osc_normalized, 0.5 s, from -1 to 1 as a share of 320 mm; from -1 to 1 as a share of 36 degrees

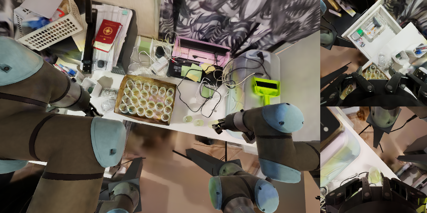R 312 -213 142, 0 0 -100, -45 89 0, 39. L 447 335 241, -1 2 -100, 89 45 0, 88. Camera 324 127 722, 19 -11 -98, -14 -99 8

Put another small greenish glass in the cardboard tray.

[0.190, 0.124, 0.075, 0.000, 0.000, 0.000, 1.00, 0.000, 0.000, 0.000, 0.000, 0.000, 0.000, -1.00]
